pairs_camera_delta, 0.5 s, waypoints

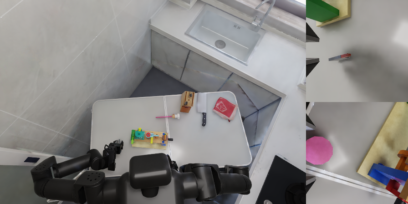R 102 445 1230, -17 -1 99, 90 -42 15, 73. L -242 291 1252, 9 -16 98, -99 -11 7, 27. Camera 1373, 0 -35 -93

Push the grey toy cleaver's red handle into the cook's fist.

R: position x=+3 y=+4 z=+1 rotation rx=-0.3 ry=+0.6 rz=-0.4 grip=+1 | L: position x=-9 y=+6 z=+19 rotation rx=-0.7 ry=-3.5 rz=-6.7 grip=-1
